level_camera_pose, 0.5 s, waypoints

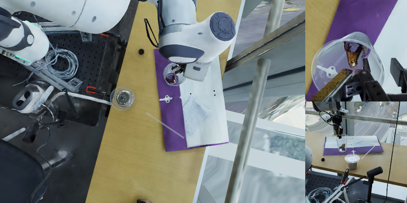R 122 759 164, -11 99 -6, 85 13 50, 34. Camera 867, 0 100 4, 100 0 0
R530690291489599494585513550034

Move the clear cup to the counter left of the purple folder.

R531689291490599494585512551034
